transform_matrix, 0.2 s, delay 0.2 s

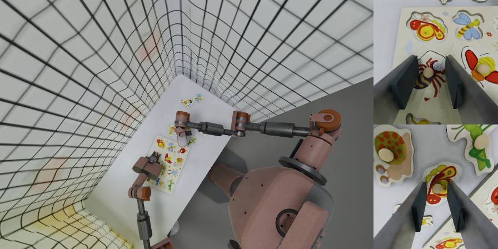R 471 -64 28, -1 -1 -100, -69 72 0, 24. L 529 118 30, 11 -63 -77, -98 -19 1, 30. Camera 398 -6 1213, 7 -11 -99, -83 -57 0
right matrix: -0.721 -0.692 -0.009 0.471 -0.692 0.721 -0.007 -0.064 0.011 0.001 -1.000 0.028; gripper: 0.024
left matrix: 0.148 -0.982 0.115 0.529 -0.752 -0.187 -0.632 0.118 0.642 0.007 -0.766 0.030; gripper: 0.030

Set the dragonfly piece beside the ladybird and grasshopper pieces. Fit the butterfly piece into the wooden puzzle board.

right matrix: -0.849 -0.529 0.001 0.484 -0.528 0.847 -0.069 -0.129 0.036 -0.059 -0.998 0.049; gripper: 0.023
left matrix: 0.269 -0.949 0.166 0.511 -0.800 -0.315 -0.511 0.055 0.537 0.005 -0.844 0.046
